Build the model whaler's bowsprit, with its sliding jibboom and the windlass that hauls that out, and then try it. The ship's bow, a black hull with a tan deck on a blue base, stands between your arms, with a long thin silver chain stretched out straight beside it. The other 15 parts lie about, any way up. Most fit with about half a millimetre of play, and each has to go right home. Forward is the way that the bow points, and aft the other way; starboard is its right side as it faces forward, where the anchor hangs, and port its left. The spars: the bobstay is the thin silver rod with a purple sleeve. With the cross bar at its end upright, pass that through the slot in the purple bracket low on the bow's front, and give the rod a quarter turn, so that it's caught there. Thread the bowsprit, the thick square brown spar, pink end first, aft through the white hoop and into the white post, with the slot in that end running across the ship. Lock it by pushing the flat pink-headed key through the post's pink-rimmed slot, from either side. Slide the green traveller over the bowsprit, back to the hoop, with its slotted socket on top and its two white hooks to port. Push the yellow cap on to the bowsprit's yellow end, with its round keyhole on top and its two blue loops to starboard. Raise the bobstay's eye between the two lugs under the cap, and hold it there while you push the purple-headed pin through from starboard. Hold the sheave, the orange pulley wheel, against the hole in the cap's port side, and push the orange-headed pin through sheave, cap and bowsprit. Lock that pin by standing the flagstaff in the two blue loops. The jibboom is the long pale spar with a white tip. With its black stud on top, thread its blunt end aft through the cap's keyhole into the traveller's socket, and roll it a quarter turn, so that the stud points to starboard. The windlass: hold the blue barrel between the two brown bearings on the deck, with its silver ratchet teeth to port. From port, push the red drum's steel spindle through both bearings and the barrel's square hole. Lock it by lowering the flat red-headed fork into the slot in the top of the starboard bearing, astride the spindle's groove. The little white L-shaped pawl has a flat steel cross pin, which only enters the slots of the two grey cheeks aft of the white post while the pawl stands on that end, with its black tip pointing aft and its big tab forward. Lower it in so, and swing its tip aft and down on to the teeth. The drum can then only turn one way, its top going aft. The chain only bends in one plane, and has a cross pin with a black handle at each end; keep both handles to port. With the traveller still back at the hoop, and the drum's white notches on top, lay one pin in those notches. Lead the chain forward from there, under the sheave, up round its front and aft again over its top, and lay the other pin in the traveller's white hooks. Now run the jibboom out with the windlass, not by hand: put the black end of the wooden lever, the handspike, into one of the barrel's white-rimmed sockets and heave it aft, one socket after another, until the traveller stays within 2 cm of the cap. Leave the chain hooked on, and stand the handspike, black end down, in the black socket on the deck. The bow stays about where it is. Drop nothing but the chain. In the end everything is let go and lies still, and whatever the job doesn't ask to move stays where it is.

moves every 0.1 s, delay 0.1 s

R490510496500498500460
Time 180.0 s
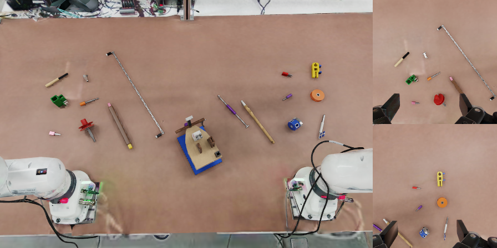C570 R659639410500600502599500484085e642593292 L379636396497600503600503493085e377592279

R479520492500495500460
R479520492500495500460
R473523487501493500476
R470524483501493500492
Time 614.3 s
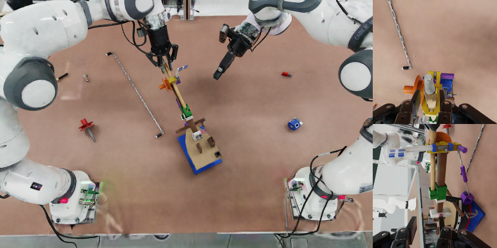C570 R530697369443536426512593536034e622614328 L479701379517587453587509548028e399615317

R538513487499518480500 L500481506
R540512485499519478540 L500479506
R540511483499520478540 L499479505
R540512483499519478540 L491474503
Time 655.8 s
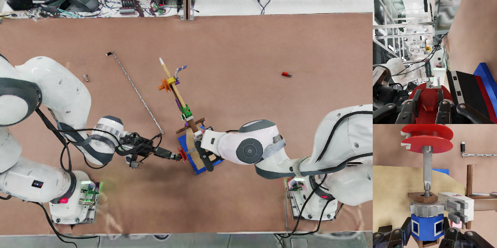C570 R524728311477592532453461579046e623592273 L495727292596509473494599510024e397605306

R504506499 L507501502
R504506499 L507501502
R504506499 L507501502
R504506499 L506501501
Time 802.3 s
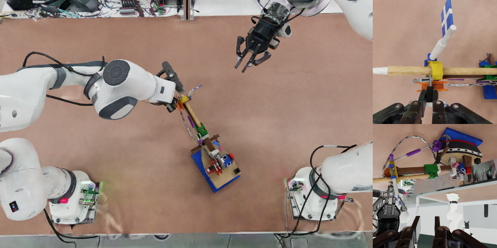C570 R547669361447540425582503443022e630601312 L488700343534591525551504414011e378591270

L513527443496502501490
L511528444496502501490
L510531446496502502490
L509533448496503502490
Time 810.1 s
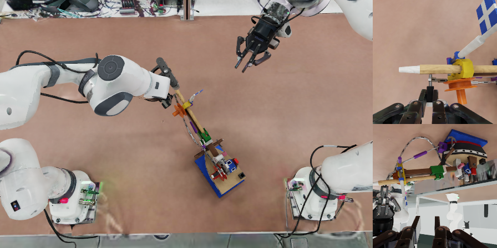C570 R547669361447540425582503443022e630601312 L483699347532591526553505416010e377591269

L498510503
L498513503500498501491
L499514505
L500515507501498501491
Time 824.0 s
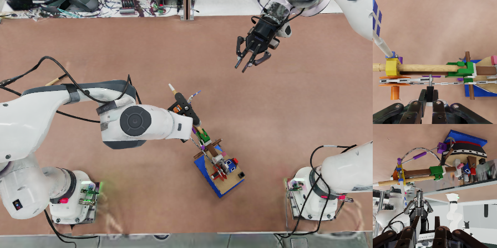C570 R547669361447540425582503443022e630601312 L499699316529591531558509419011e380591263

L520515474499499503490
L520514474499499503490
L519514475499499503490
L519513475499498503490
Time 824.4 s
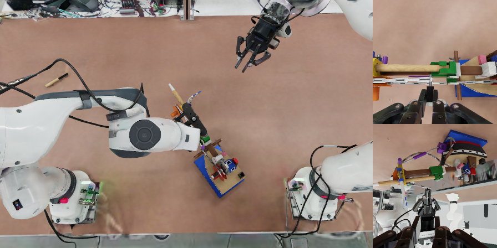C570 R547669361447540425582503443022e630601312 L505701309529591530557509418011e384591264

L514511482499498503490
L513512483499498503490
L512513485499498503490
L512513485499498502490
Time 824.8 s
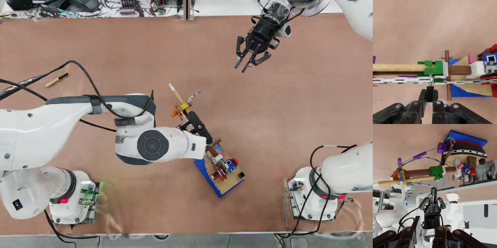C570 R547669361447540425582503443022e630601312 L509704303528591530557509418011e388591265

L511514486499498502490
L510514488499498502490
L508515490
L507514491
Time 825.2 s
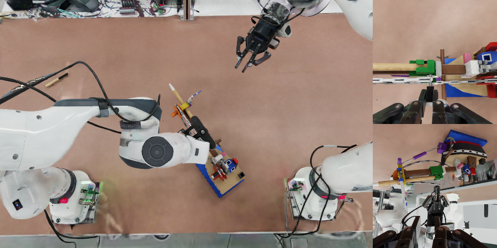C570 R547669361447540425582503443022e630601312 L511706301528591530557510419011e390592266

L507514492
L507514491
L507513492
L507510492
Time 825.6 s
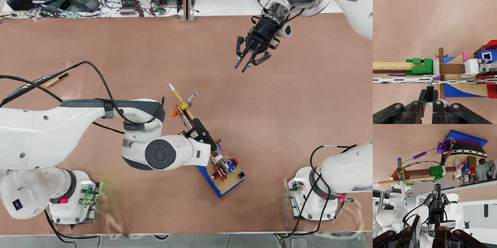C570 R547669361447540425582503443022e630601312 L511708300527591531557510419011e392592267

L506508493
L506507493
L506506494
L505506494
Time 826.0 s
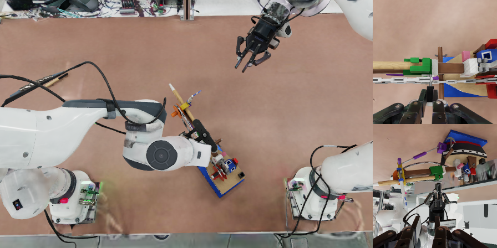C570 R547669361447540425582503443022e630601312 L512709300527592530557510419010e393592268

L505506495
L504504497
L502502499
hold
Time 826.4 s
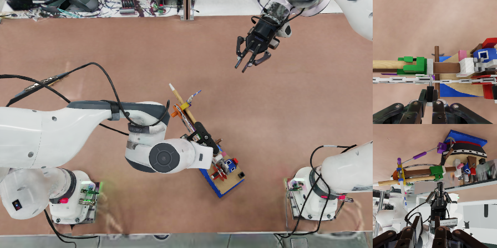C570 R547669361447540425582503443022e630601312 L513711298526592529558509419010e394593268

L499498503
L499497504
L498497503
L498498503
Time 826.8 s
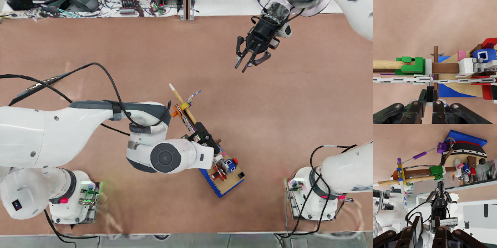C570 R547669361447540425582503443022e630601312 L513711298526592529558509419010e395593269

L498498502
L498498501
L499498501
L499498501
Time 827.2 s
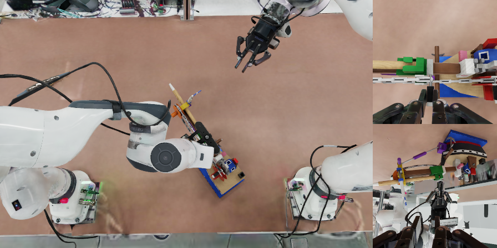C570 R547669361447540425582503443022e630601312 L513711298526592530558510419010e395593269

L499498501
L498501502
L497503503502501500491
L496505505
L495507506
L494507507
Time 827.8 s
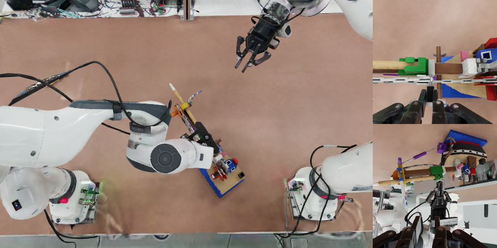C570 R547669361447540425582503443022e630601312 L513711299525592531558511419010e395593269

L494506508
L495505506
L495505506
L494505506
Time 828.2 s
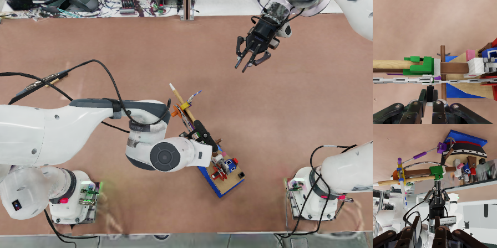C570 R547669361447540425582503443022e630601312 L511712301524592532558512420010e395593269

L495505505
L496504504
L497503503
L497502502
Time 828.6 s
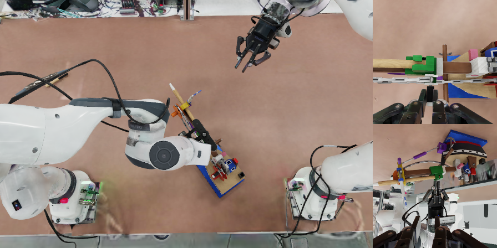C570 R547669361447540425582503443022e630601312 L511713302524592532559512420010e395593269

L497502502
L497502502
L497502502
L497502502
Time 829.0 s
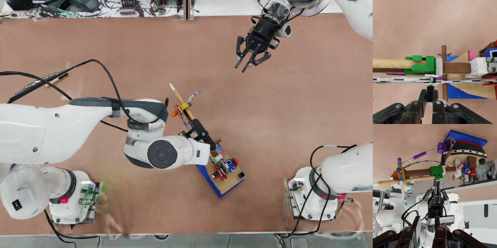C570 R547669361447540425582503443022e630601312 L511713302526591531558511419010e395593269

L497501502
L497501502
L497501502
L497501502
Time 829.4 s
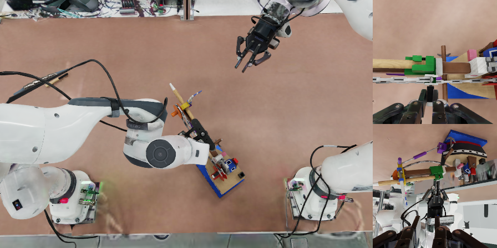C570 R547669361447540425582503443022e630601312 L511713302527591531558510419010e394593269

L497501502
L497501502
L497501502500499501516
L497501502500499501516
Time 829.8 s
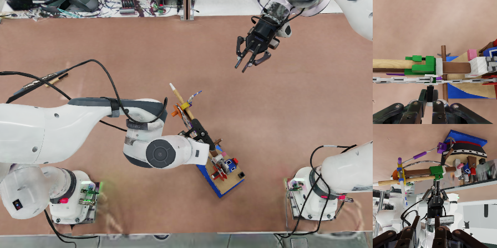C570 R547669361447540425582503443022e630601312 L511713302527591531557511419010e394593269

L497501502500499501516
L499500499500499500507
L503498494
L504497493
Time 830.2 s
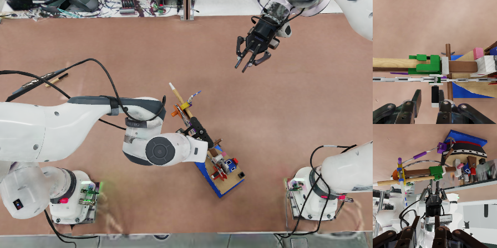C570 R547669361447540425582503443022e630601312 L509714304526592531558511419027e394593270

L504497493
L504497494
L503497495
L503497497
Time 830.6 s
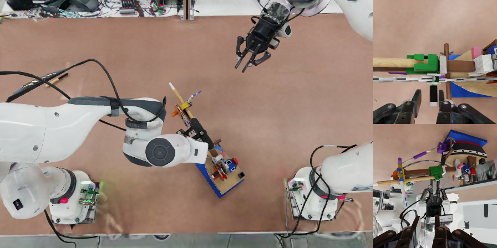C570 R547669361447540425582503443022e630601312 L509714303526592531557511419027e394593270

L502498499
hold
hold
hold
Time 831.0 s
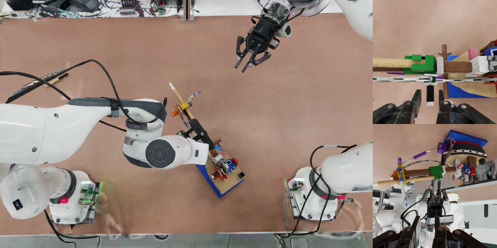C570 R547669361447540425582503443022e630601312 L510714302526591531558511419027e394593269

hold
L497493499
L495485496
L494479494
L492474491
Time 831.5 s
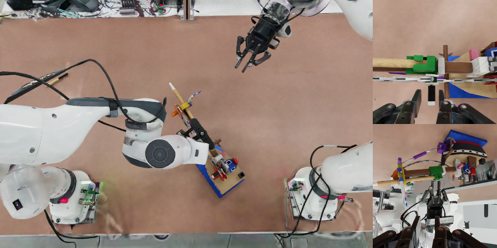C570 R547669361447540425582503443022e630601312 L510711302526591532559511420027e392592268

L480472493498500505500
L468473496496498509500
L470479499496499508500
L466488505494498508500
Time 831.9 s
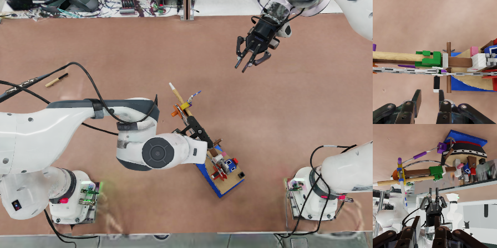C570 R547669361447540425582503443022e630601312 L504704301520593531561513422027e387591264

L462498510493498509500
L460506513492498510500
L457510516490498510519
L456512516489498510519
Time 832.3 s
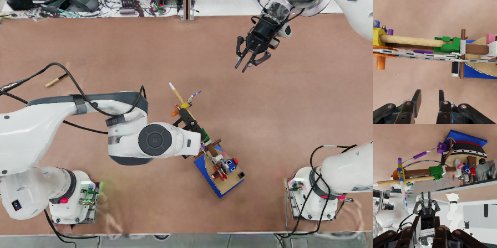C570 R547669361447540425582503443022e630601312 L492702305508596526564515424028e381591262

L455512517489498509518
L455512518489498508505
L454512519488497507500
L454511519488497507500
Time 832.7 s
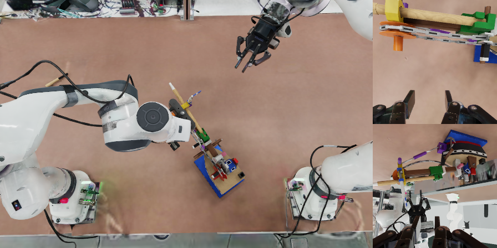C570 R547669361447540425582503443022e630601312 L481705309498599517565514426046e379591262

L454511519487498506500
L455511518487498504500
L456511518487498503500
L456511518487498502500
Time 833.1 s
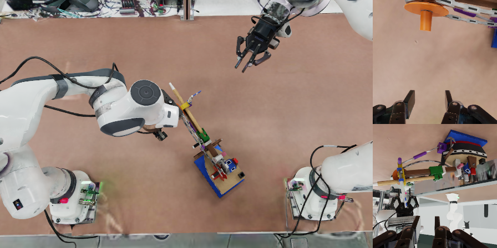C570 R547669361447540425582503443022e630601312 L467708315490599505568511427046e377591263

L456511517486498501500
L456511517486497500500
L457511517486497499500
L457511517487497498500
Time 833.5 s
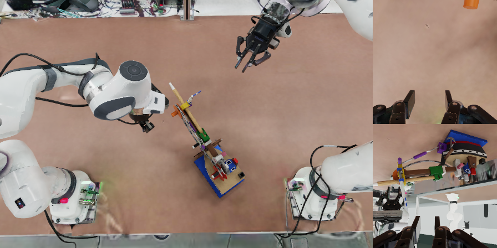C570 R547669361447540425582503443022e630601312 L451711322485599491571504430046e375591265

L458511516487497497500
R498504492503497500525 L459511516487497496500
R496507484507493500525 L459511516487497495500
R495511477511490499523 L460512517488497494500
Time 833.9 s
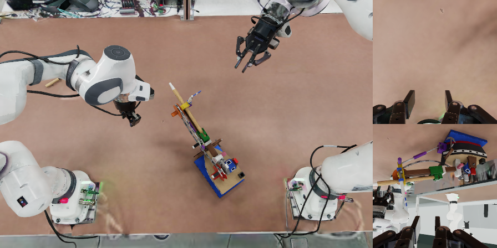C570 R547669360447540425583503444029e630601312 L439713327486597480574496432046e374591266

R496515471514488498511 L460513518488497493500
R498517467516487498500 L461514518489496493500
R501517464517487498500 L461515519489496493500
R503518463518487498500 L462516520490496492500
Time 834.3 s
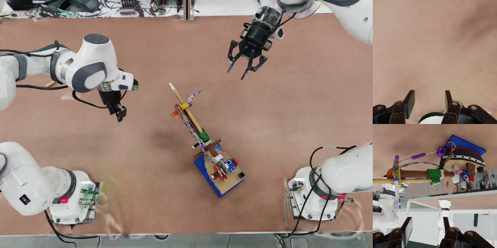C570 R542672353456548424589510455046e628600309 L424715332492595469576485437046e372591268

R505518463518488498500 L463518521491496491500
R506519464518488498500 L463519522491496491500
R506519464518488498500 L462519523492496491500
R507520465518487497500 L462518524493496490500
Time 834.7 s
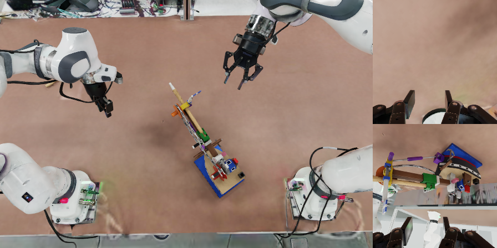C570 R540676344464559427593516468046e627597301 L411718337501592461578475442046e371591271

R507520466518487497500 L462517526494496490500
R507520466518487498500 L462516527496496489500
R507520467518487498500 L461516528497496489500
R508520468518487498500 L461516528498496489500
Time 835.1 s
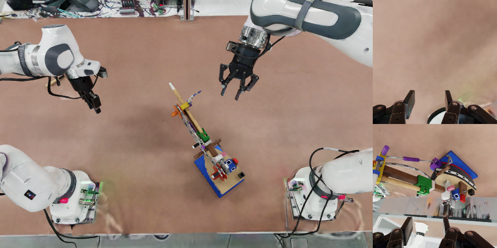C570 R538679336472568432596520480046e626594293 L400721341510590458578467446046e371591274

R509520468518487498500 L460517529499496489500
R509519469518486498500 L459517529501496490500
R510519470518486498500 L459518529501496490500
R510519471518486498500 L458518529503496490500
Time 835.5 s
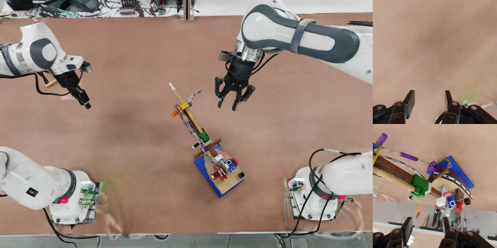C570 R536683327479576439597522494046e626593284 L388723347521589459576459450046e372592279

R510519471518487498500 L457519530504496490500
R510519472518487498500 L456519530505497490500
R511519473519487498500 L454520531507497491500
R511519474519486498500 L453520531509498492500
